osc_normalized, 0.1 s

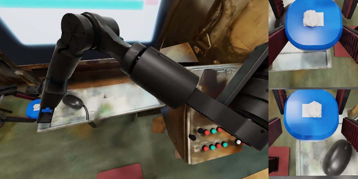R 490 218 123, 1 58 -81, 100 0 1, 85. L 490 247 124, -1 -57 -82, -100 0 1, 73. Camera 293 -39 544, 47 -18 -86, -19 -98 10

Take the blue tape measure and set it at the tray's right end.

[0.000, 0.000, 0.000, 0.000, 0.000, 0.000, -0.96, -0.007, 0.001, 0.000, -0.003, -0.001, -0.016, -0.36]
